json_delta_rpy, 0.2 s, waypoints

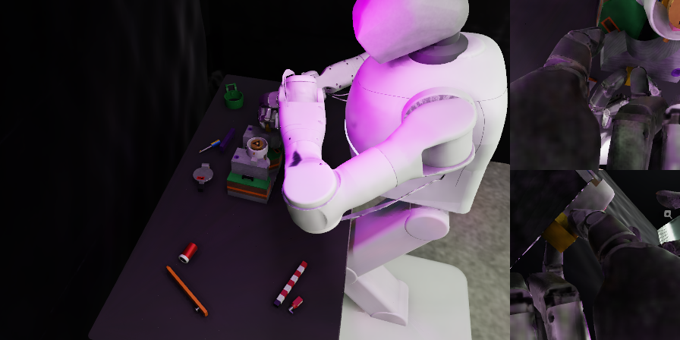R 409 -97 140, 8 88 -47, -100 9 0, 16, tips -46 -81 198, -44 -105 197, -28 -77 98, -6 -78 91, 12 -85 82. L 372 -23 195, 10 10 -99, 80 -60 2, 38, tips -50 73 197, -48 120 197, -26 79 99, -6 81 93, 13 87 83. Camera 227 890 994, 16 -67 -72, -97 -22 0

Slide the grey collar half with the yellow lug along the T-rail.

{"right": {"position": {"x": -2.5, "y": 1.8, "z": 0.0}, "rotation": {"roll": 0.1, "pitch": 0.1, "yaw": 0.0}, "grip": 0.00, "thumb": {"thumb_x": -0.1, "thumb_y": 0.1, "thumb_z": 0.0}}, "left": {"position": {"x": -0.1, "y": 0.0, "z": 0.0}, "rotation": {"roll": 0.0, "pitch": 0.0, "yaw": -0.1}, "grip": 0.41, "thumb": {"thumb_x": 0.1, "thumb_y": 0.3, "thumb_z": -0.1}, "index": {"index_x": 0.2, "index_y": -0.6, "index_z": -0.2}}}
